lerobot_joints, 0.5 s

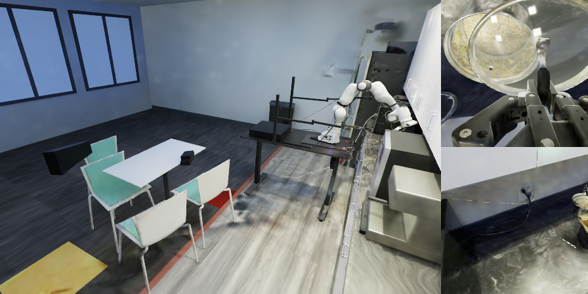R joints 16 18 -29 -124 23 170 -14, 659 -177 213, 48 -16 -86, 31 95 0, 14. Camera 162 -2722 1048, -46 78 -41, 86 51 0
{"j1.pos": 15.8, "j2.pos": 18.3, "j3.pos": -29.0, "j4.pos": -124.0, "j5.pos": 23.2, "j6.pos": 169.8, "j7.pos": -14.2, "grip.pos": 16}

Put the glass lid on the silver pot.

{"j1.pos": 3.4, "j2.pos": 25.0, "j3.pos": -20.2, "j4.pos": -116.0, "j5.pos": 30.0, "j6.pos": 170.0, "j7.pos": -23.0, "grip.pos": 0}
